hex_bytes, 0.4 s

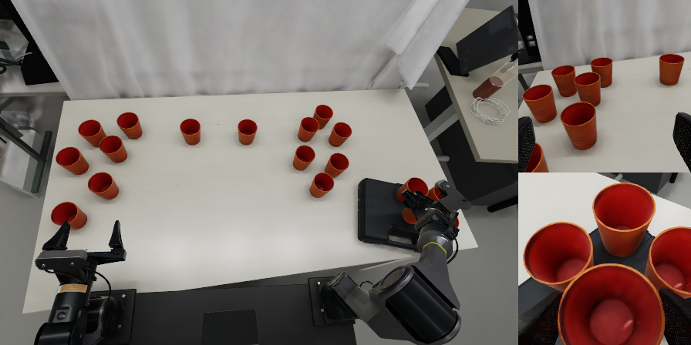R 563 701 251, 52 72 46, 65 1 -76, 68. L -314 664 160, -9 21 97, 99 9 7, 100. Camera 865, 10 90 43, 99 -11 0

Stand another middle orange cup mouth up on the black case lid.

7CD7FF83E800800800BB1800800800800800800000
